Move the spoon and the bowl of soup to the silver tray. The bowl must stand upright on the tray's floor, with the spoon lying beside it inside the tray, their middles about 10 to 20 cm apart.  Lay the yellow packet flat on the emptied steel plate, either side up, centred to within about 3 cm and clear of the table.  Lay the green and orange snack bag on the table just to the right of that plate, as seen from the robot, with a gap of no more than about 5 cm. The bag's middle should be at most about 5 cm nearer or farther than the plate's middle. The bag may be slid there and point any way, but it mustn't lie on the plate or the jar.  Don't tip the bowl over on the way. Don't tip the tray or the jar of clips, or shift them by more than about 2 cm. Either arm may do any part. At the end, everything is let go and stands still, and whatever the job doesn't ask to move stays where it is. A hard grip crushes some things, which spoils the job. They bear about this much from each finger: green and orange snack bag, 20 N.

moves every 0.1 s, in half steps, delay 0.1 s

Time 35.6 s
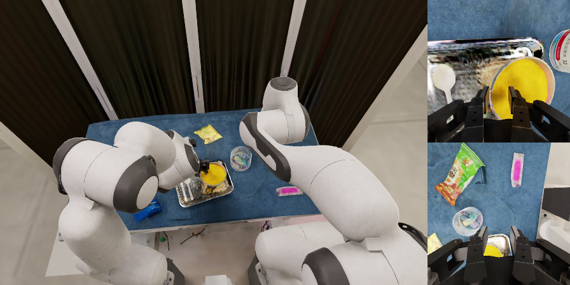C555 R542704384501600502516502401017e558611268 L480755388532594510592466520028e441612310

R462540585496486502500 L470456481494518499500
R458542595498484502500 L465450483494524499500
R463534577498488502500 L463460483496520502500
R461538581498486502500 L465476505496524500500
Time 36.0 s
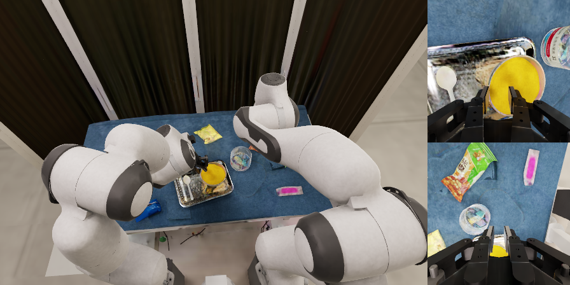C555 R539709393501600501521501402016e556608280 L479750388534594507593465514028e439611306

R458542585498486502500 L468494521496528500500
R456544594500484502500 L470508540494532499500
R463538577498488502500 L473514536494526499500
R461542581498486502500 L474524544492526499500
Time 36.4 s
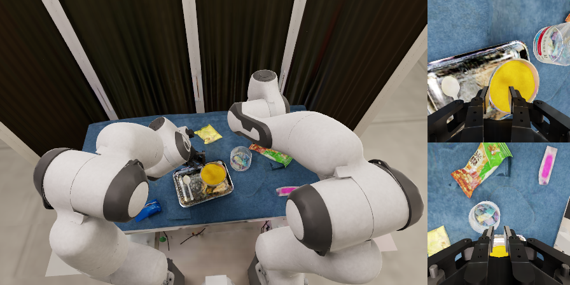C555 R534714402501600501527501404016e555607292 L477746392537593505593462502028e438610306

R458544585498486502500 L474530548492530501500
R454546594500484502500 L473532554492534501500
R461540579500488502500 L474530544492526501500
R461544583498486500500 L474530546490526501500
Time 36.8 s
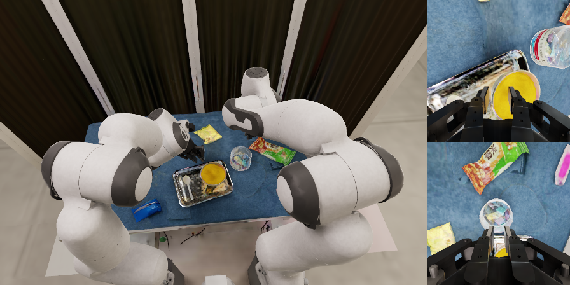C555 R529719413501600501533500406016e552608306 L476746401540592500591460489028e438613314

R460546587498486500500 L472528548490530501500
R457548597500484500500 L471526554490534499500
R465540583500486500500 L470524544492526501500
R464544585500486500500 L468526545492528501500
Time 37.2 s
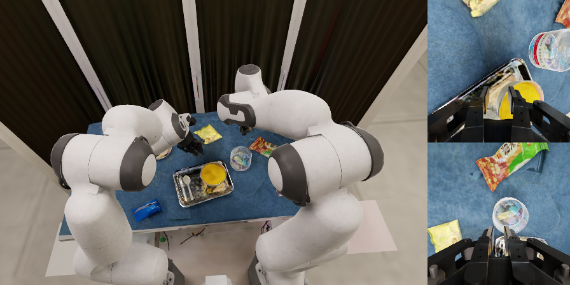C555 R524725422500600500538500408016e549611317 L476748410542590494588457477028e437617323

R462546587500484500500 L468528547492530501500
R459548597502484500500 L469526554490534501500
R465542581502486498500 L468524543490526503500
R464544585502486498500 L468526547490526503500
